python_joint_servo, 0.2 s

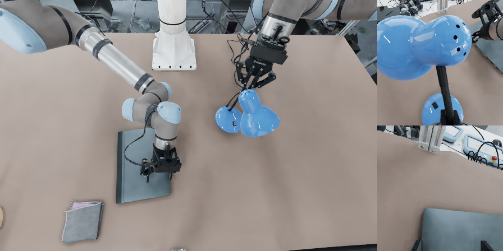R joints 35 -28 43 -61 74 54, 732 -78 30, 60 -19 -78, 7 -95 29, 87. L joints -42 -108 -124 -98 -103 -40, 477 243 264, 38 -19 -91, -44 -90 0, 13. Camera 803 6 704, -42 7 -91, 6 100 5
right.servo_j([0.607, -0.485, 0.749, -1.064, 1.299, 0.950])
right.gripper.move(0.087)
left.servo_j([-0.735, -1.878, -2.160, -1.719, -1.801, -0.693])
left.gripper.move(0.013)

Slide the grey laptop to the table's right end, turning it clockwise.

right.servo_j([0.621, -0.509, 0.786, -1.123, 1.326, 0.983])
right.gripper.move(0.088)
left.servo_j([-0.731, -1.907, -2.143, -1.708, -1.797, -0.696])
left.gripper.move(0.000)
